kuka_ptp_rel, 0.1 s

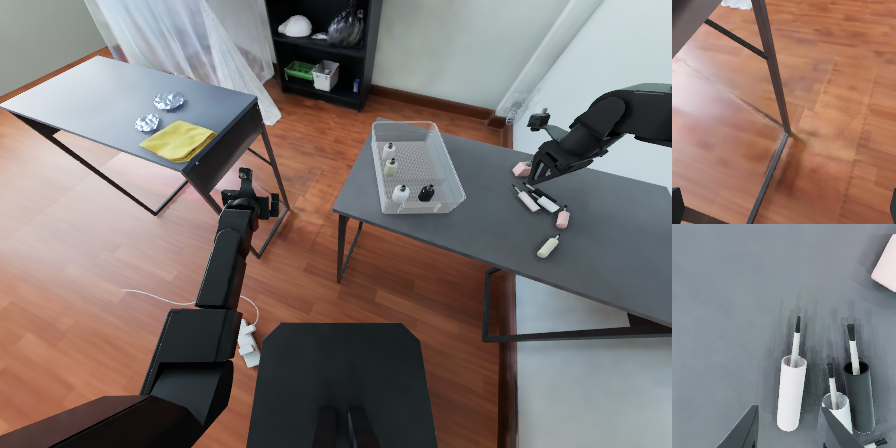R joints -87 63 110 -79 -91 5 68, 558 -444 66, -1 -1 -100, 34 -94 1, 27. L joints 6 -8 -1 86 1 1 -34, 610 259 -72, 85 7 -52, 1 -99 -13, 99. Torso joints 120. Base. Camera 218 25 439, 50 0 -87, 0 -100 1

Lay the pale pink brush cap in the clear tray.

R: PTP_REL {A1 0.28, A2 0.09, A3 0.00, A4 0.20, A5 0.00, A6 0.07, A7 -0.48}
R: GRIP(27.7)
